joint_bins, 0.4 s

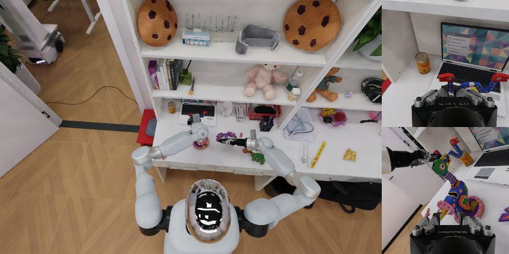R joints -17 32 -41 80 86 -28 -42, 533 -146 170, 29 88 -38, 58 -47 -66, 35. L joints 3 -70 44 -83 -106 14 -80, 693 50 213, 75 16 -64, 21 -98 -1, 11. Camera -86 42 1442, 49 1 -87, 0 -100 -1

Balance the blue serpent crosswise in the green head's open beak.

128 128 128 128 128 128 128 89 128 127 129 128 128 127 128 0
